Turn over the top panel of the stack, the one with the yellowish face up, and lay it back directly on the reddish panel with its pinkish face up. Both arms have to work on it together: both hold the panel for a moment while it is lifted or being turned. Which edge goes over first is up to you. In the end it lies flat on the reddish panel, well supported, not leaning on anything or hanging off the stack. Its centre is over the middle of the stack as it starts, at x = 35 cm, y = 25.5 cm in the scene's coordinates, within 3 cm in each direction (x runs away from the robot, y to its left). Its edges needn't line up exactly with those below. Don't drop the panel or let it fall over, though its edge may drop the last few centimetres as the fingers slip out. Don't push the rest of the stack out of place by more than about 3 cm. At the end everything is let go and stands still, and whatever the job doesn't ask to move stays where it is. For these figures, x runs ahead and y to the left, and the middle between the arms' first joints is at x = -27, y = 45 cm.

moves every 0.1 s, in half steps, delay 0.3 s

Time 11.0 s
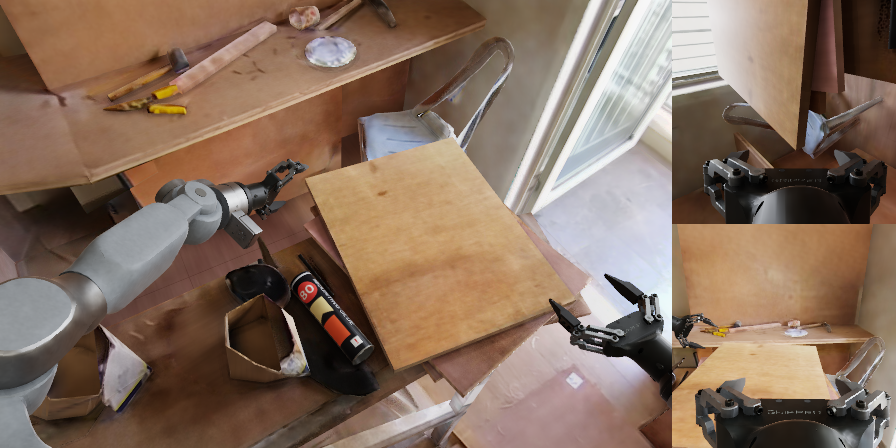C553 R592666348461525589591499540102e628677196 L484698427554552566448582478102e419616298

hold
hold
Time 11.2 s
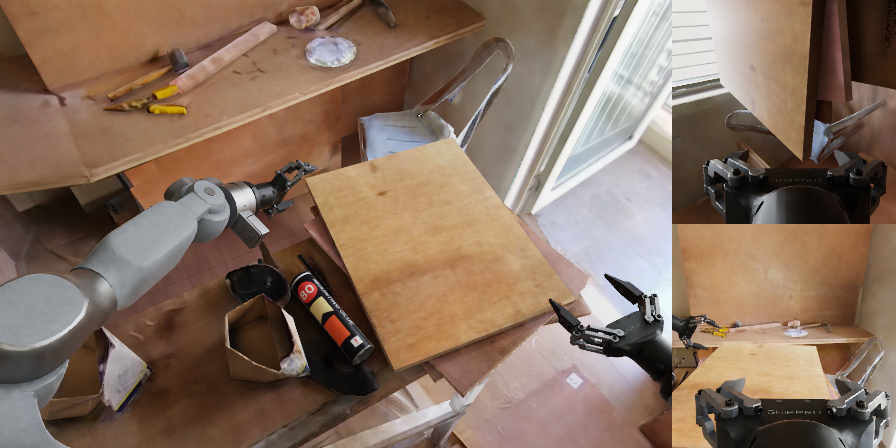C553 R592666348461525589591499540102e628677196 L487698427555552565447582480102e421617299

hold
R489504495505498495460 L503508503500500502460
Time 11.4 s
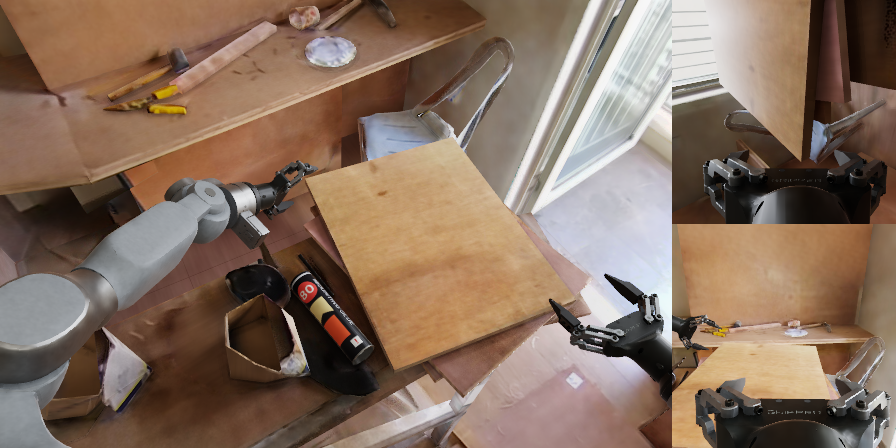C553 R592666348461525589591499540102e628677196 L487698427555552565447582480102e421617299

R480506491508496492460 L505516503500500502460
R470512486508496492460e509472473 L507518504500502500465
R472510487508496492468e512470476 L505518505500500500485
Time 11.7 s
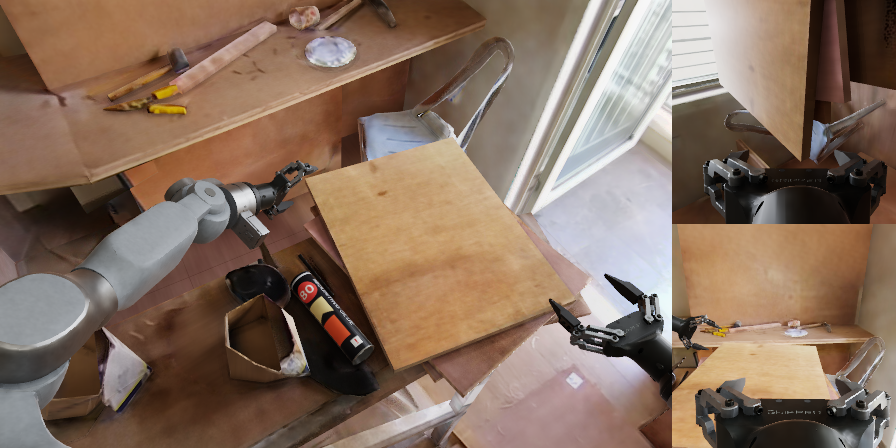C553 R592666348461524589591497540097e627676196 L487699427555552565447582480097e421617299

R470516486508494492480 L504514509500500500495e523496514
R472512487511494490490 L510512511e529494516
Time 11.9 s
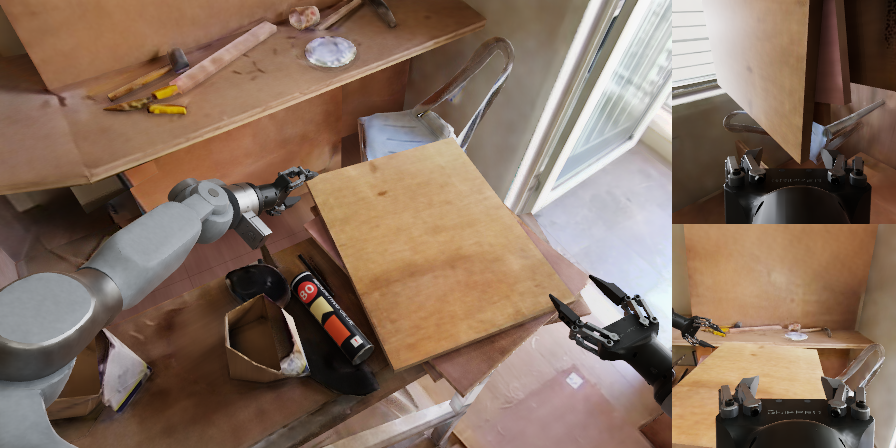C553 R590666347461522589591493541067e627675194 L488700427555552565446582480067e422618300

R472514487508496492500 L507510514
R474510487508496492500 L505506514
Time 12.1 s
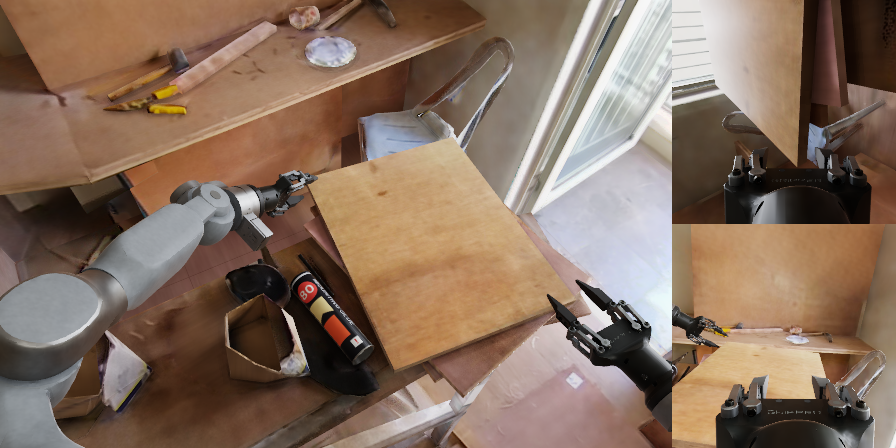C553 R587667346460520590590488542047e628672192 L488702428556552565447582480058e424619301

R474508487508496492500 L508512510
R474510489510496492500 L509510513
